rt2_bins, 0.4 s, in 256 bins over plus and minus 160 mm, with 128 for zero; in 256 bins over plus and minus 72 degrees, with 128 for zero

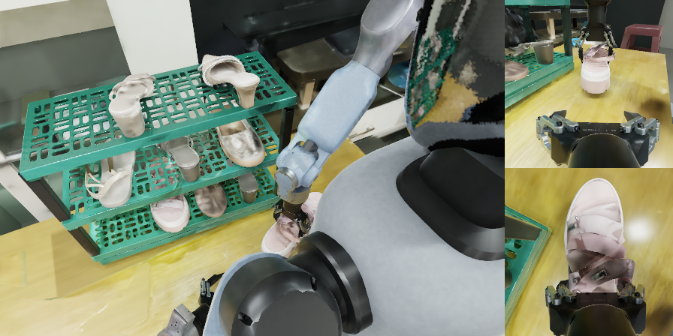R 298 -40 69, 0 -1 -100, -92 -39 0, 81. L 209 166 74, 37 -81 -46, -91 -42 0, 103. Camera -70 266 887, 59 -29 -75, -44 -90 0

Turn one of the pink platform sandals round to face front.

0 128 129 128 128 128 59 155 128 128 128 128 128 128 0
